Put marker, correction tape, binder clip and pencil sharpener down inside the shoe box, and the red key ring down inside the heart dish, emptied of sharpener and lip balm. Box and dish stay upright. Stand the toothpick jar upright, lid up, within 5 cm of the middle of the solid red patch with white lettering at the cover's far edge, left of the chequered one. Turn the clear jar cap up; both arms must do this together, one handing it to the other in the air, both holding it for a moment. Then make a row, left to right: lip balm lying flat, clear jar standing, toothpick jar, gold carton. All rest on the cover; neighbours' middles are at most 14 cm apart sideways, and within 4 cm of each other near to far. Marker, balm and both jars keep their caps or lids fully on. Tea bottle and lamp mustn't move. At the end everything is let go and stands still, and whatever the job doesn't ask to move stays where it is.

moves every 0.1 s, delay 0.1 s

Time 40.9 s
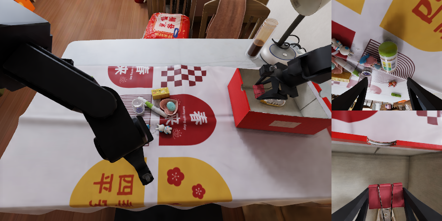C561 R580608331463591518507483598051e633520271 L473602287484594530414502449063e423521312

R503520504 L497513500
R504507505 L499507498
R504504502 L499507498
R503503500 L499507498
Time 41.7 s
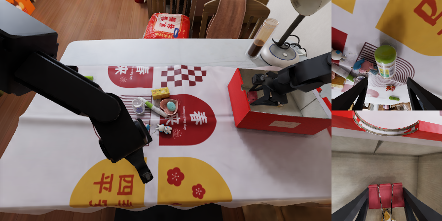C561 R580615331463591518508484598051e632525273 L472606287482594529415500447063e424524312

hold
hold
hold
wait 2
R500500500500500500514 L499508502
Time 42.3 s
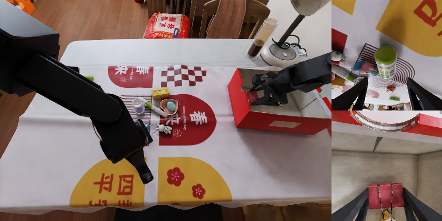C561 R581615331463591519509483598051e632525273 L472607287482594529415500447063e424524312

R500500500500500500512 L498516504
R500500500500500500508 L496520503
L495520504499500501500
L495518505e490520493
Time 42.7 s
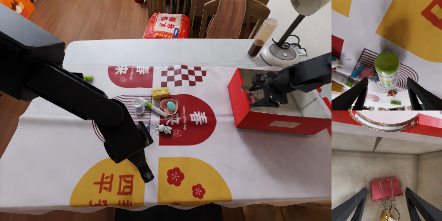C561 R580615331463591519509483598061e632525273 L472613288483594529414501448063e424528312

L494517505e487521492
R500490500 L496516504500496500500
R499480500 L495512507501497500500
R498461500 L497506507
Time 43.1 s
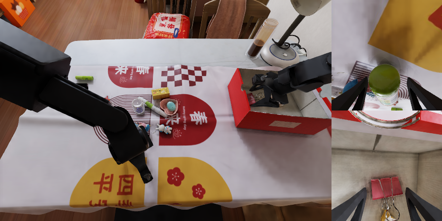C561 R581615331464592518508484598062e632524272 L471620289483594529414500450063e422535310

R498444503 L496502503e488508493
R503439503504501501500 L496499502500498500494e487507493
R503443500503501501500 L497499502500497499494
R500457497 L497498504500498500489
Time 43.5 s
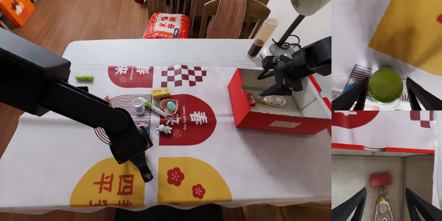C561 R580597332464592518509484598062e634517269 L471622289483594529414499450058e421538309

R500467499 L497497504500498500489
R501482497 L497497505501498500489
R502490497 L498498503501499500489
R502494497 L500499502500500500489
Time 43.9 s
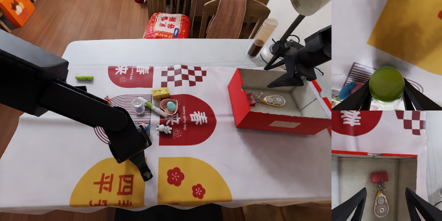C561 R580588332464591519508483598062e635513267 L471621289482594528414500448043e420538309

R502494496 L500499501500500500489
R502494496 L500499501500500500494
R502495498 L500499501500500500494
R500497499 L500499501500500500494
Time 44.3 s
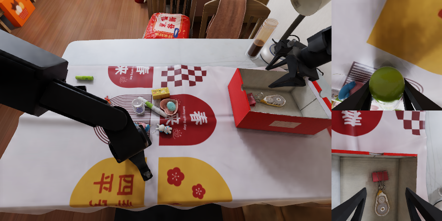C561 R580587332464591519509483598062e636513266 L471621289482594528414500448043e420538308

L500499501500500500505
hold
hold
hold
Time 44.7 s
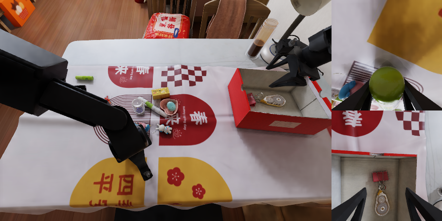C561 R580586332463591519509483598062e636513266 L471621290482594528414500448043e419537309

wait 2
L499489500
L497477499
L498463503501500496500
L498457501499499493500
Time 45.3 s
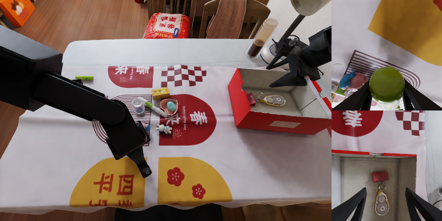C561 R580586332463591519509483598062e636513265 L469616291481594528416499446043e417533308

L498466509497495489500
L500478517496493486500
L497487526495489484500
L496491535496487482500
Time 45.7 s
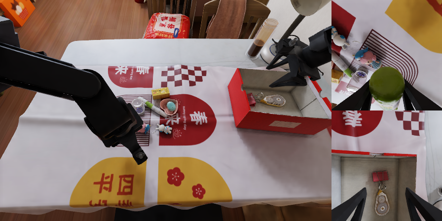C561 R580586332463591519509483598062e636513265 L469604295496598519421509440043e406522304

L493492541496484482500
L494493539495484482500
L495494540496485482500
L494495538495485482500
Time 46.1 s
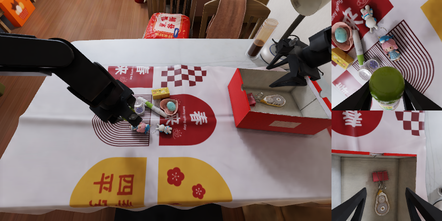C561 R580586332463591519509483598062e636513265 L469600309522597512439523425043e392519294

R489500500498504499494 L492499536493484482500
R478500499497508498494 L492503535492484482500
R458502494495511497489 L491506535492485483500
R441504491492514496489 L491506536493485483500
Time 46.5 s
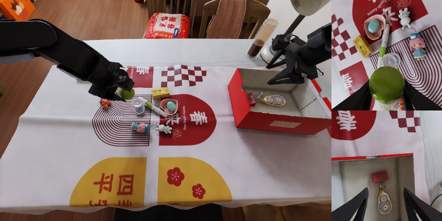C561 R578585332469592522523485596054e635513267 L469596323547588509462530412043e387520288

R426506488491512496489 L491507536492484482500e497520495
R423507486491513497492 L490510535491484482500e499522497
R426509485491514497495e464525548 L490512535491484482500
R428513483490515497500e456530550 L491513535492485482500
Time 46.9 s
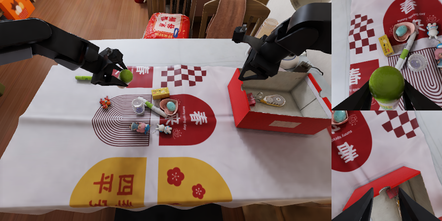C561 R556585332482596520551492585038e626516281 L467595338568572513489527404043e386525287

R425515484491516499500 L495513534492486482500
R426513488492515498500 L499515533491487482500
R428517487491515498500 L499515533492487482500
R431522489491517497500 L497516534492486482500
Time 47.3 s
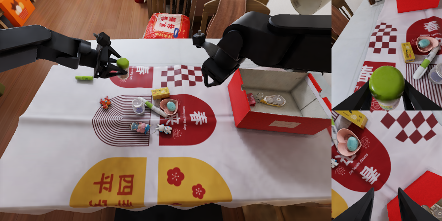C561 R531590328493599512575498567038e606525299 L464595352583552521515516402043e389531288

R438527492491518496500e424519534 L497519528492488485500
R442530495492518496500e426517526 L498522524493490488500
R462533499495511496500 L501528513495494492500
R475536499496506498500 L502535506497497497500
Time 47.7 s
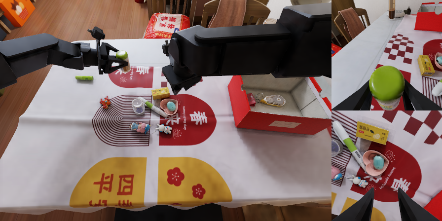C561 R508597325498600503589500546038e581532312 L462598364588534532532503405043e394538292

R493539497496505498500 L504533498
R497535498498502498500e489516499 L506528496e511519502
R495521498e489506501 L507523494e510516502
R495510498 L508520496
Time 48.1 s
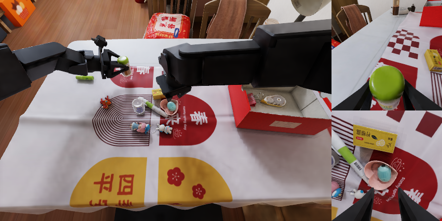C561 R506608325499600500591501541038e575538312 L461606366588534533535502406043e399543294

R494504499 L507516495
R494505498 L508513494
R494505498 L508513492498502500500
R494505498 L508512492498502500500
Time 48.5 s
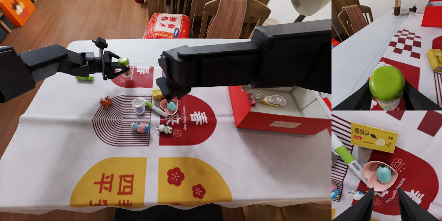C561 R506609325500600500591500541038e574538312 L461607367588533534535502406043e400545295

R496504498 L508512493497502500500
R498503498 L509512492497502500500
R499503498 L507510494
R499502498 L503506495
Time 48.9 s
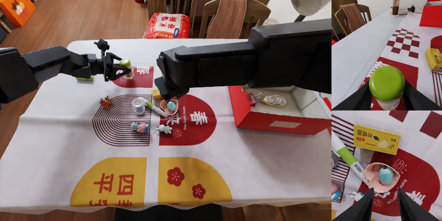C561 R505610326500600500591500541038e573538312 L462609365589533532534500406043e401545295

R499502499 L502502498
L502501499
hold
hold
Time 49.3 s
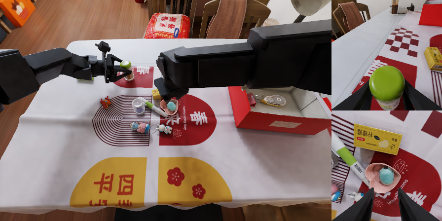C561 R505610325500600500591500541038e572539312 L463610365589533532534500406043e401546295

hold
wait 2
R499506501500498500500 L500502500
R497512501500497501500 L500503500
R499515501 L500502500500500500519
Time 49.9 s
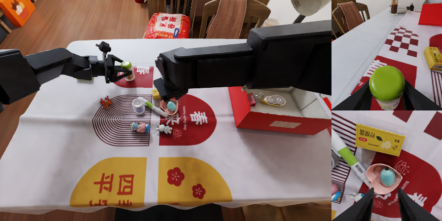C561 R504611325499600500590501543038e572539312 L463610365589534531533500406043e401546295

R501514501 L498501500500499500519
R501512502 L498501500500499500512
R500512502 L498501500
R500512502
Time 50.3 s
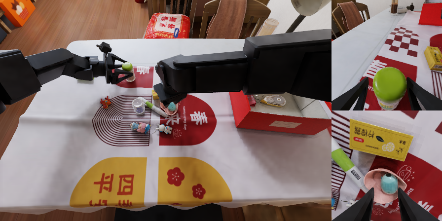C561 R504617325499600498590502543038e571543311 L463611365589534531533500406060e402546295

R501512502
R501507503
R501502503
R501502503501500499494 L492494498
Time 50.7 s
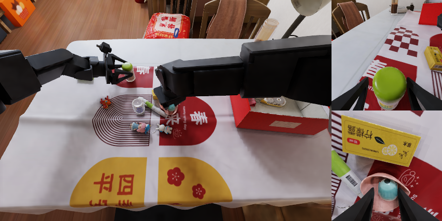C561 R503620325499600498590502544037e571545311 L463611365589534531533500406060e401546295

R501502502501499499494 L487488496
R501500502502499500489 L478479493
R501499502502500500489 L474470492
R501499500500500500489 L479469495
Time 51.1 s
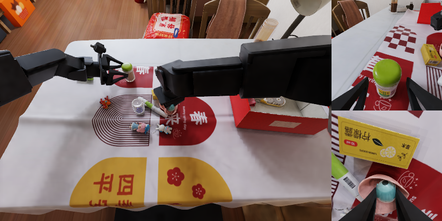C561 R503621325500600499590501544028e570545311 L458609362588535531534498406060e397545293

R500500500500500500494 L500500500500500500500
R500500500500500500494 L500500500
R500500500500500500494
R500500500500500500505 L496497500
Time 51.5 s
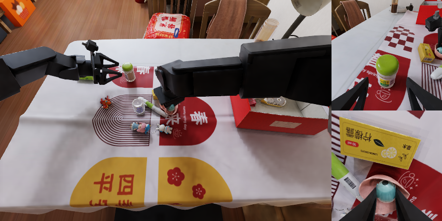C561 R503621325500600499590501544028e571545311 L454607360588535531534497406060e394543290

L496497501
L496497501
R500489500 L495497498498495502494
R501477500 L494496495495491503494
R507462500502494503500 L496495483490490504500
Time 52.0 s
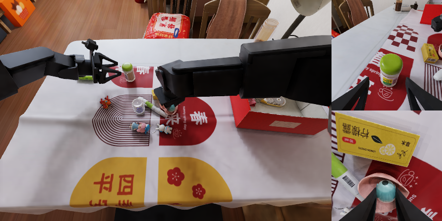C561 R504620324501600498590500544028e572544311 L452607361585539535540495409056e392542289

R515449504504489506500 L501495480486486504500
R532453506505486508500 L505492477486486504500
R539463504505483509500 L507490476486487503500
R543470499505482509500 L510490476486487503500
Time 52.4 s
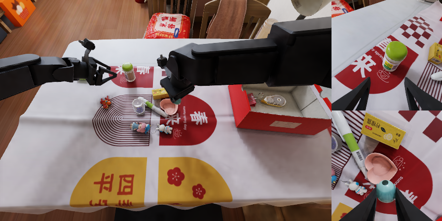C561 R510606324492600501580506560028e584534310 L447608357569555546564482425054e383539280

R543469500506481510500 L509489478487486503500
R544467502507481510500 L509489478486486503500
R545469504507482510500 L508490479486486504500
R546473503507482510500 L509488481487486504500e496500494
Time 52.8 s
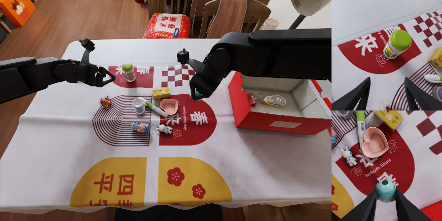C561 R525596321477597501555512583028e607526299 L445608350551572547583474451054e379536275

R547475504507482509500 L509485483487486503500e498500497
R550479506507483509500 L508486484487485502500
R552483512507485509500e533492461 L507491483486485504500
R555488512506486508500e528497464 L509487487487486504500
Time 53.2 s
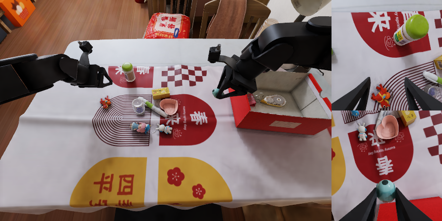C561 R541589318462592497520511597028e623520284 L442608343530587539595475483054e378536274

R554494511506486509500 L516481492489487503500
R553501507504487508500 L515482492489486503500
R552502509504489508500 L513485491488486504500
R542511509504492506500 L510485491488486504500
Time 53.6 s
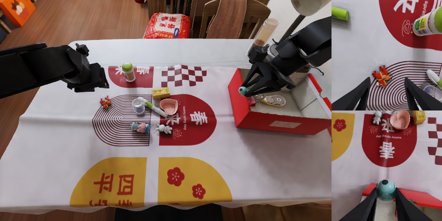C561 R559587318451587491489504599028e631520274 L440607336512596524597484515054e382536279

R533521508502496505500 L510486492488486504500
R519537504501498503500 L508490493490487504500
R508547506 L507493495491488503500
R498545502 L505505498493492502500
